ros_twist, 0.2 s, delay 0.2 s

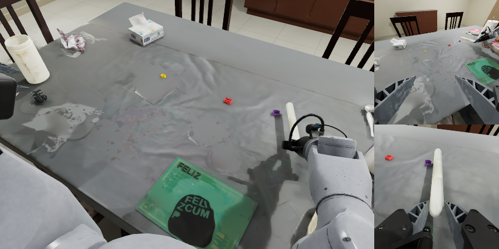R 630 -315 50, 65 24 -73, 35 -94 0, 26. L 254 398 311, 75 -31 -59, -40 -92 -2, 83. Camera 26 -221 714, 58 31 -76, 48 -88 0

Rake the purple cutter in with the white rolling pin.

right_twist: {linear: {x: -0.003, y: 0.005, z: -0.003}, angular: {x: 0.00, y: 0.00, z: 0.00}}
right_gripper: {position: 0.000}
left_twist: {linear: {x: 0.000, y: 0.000, z: 0.000}, angular: {x: 0.00, y: 0.00, z: 0.00}}
left_gripper: {position: 0.083}
